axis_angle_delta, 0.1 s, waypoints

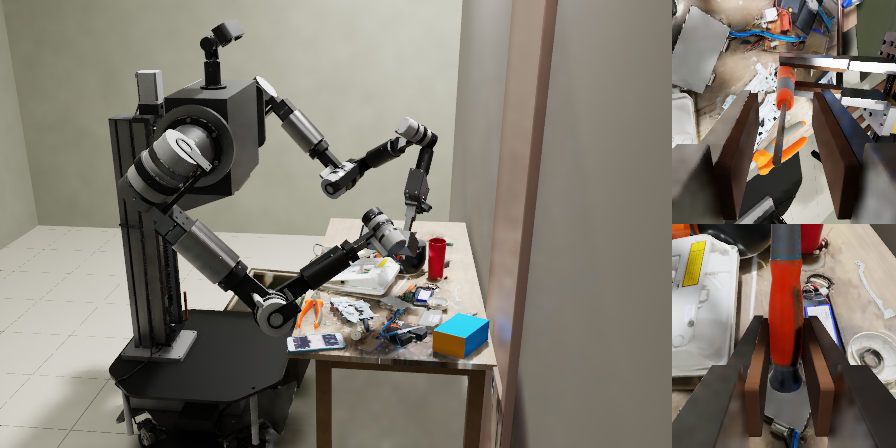R 517 3 174, 23 73 -64, 95 -30 0, 13. L 537 59 232, -20 -61 -77, -13 -76 64, 22. Camera 529 -1771 913, -10 93 -34, 99 11 0

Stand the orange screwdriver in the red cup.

right position: 0.0 0.0 -0.1; rotation: -0.99 0.04 -0.12 0.1; gripper: 0.8
left position: -0.1 -0.4 -0.3; rotation: -0.70 0.21 -0.69 0.3; gripper: 2.2
